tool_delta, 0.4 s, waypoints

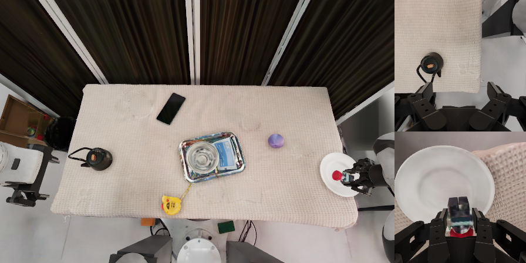R 580 824 132, -25 96 9, -33 1 -95, 36. L -400 579 92, 0 100 0, -6 0 -100, 85. Camera 897, 0 93 37, 100 0 0

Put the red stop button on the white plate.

R501495501499501504464
